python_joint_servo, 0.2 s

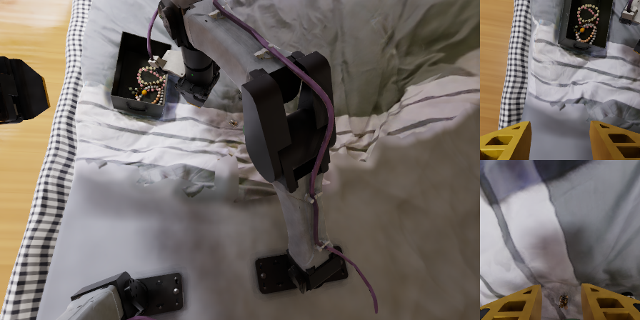R joints 23 131 115 -70 0 -35, 426 -4 68, 6 2 -100, 85 -53 4, 23. L joints 12 77 100 -84 7 11, 277 218 318, 50 -1 -87, -1 -100 1, 39. Camera 72 -4 591, 32 -12 -94, -15 -99 8
right.servo_j([0.394, 2.295, 2.014, -1.230, 0.003, -0.619])
right.gripper.move(0.023)
left.servo_j([0.206, 1.350, 1.750, -1.464, 0.117, 0.188])
left.gripper.move(0.039)

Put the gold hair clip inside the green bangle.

right.servo_j([0.317, 2.241, 1.872, -1.293, 0.066, -0.556])
right.gripper.move(0.025)
left.gripper.move(0.038)
